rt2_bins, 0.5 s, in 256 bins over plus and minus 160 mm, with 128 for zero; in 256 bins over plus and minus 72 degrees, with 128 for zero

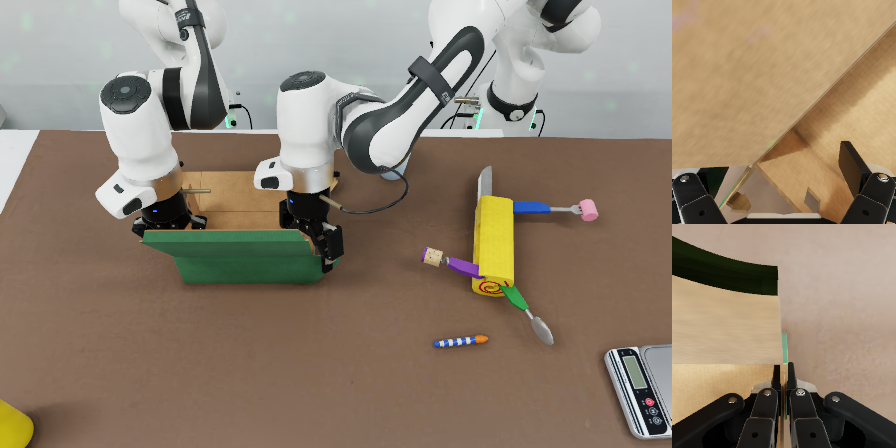R 531 -329 79, 12 1 -99, 3 -100 0, 6. L 539 -83 67, 34 2 -94, -68 -68 -26, 86. Camera 1064 -33 896, -59 -1 -81, -1 100 0

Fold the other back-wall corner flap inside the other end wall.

0 128 128 128 128 128 128 254 128 128 128 128 128 128 4
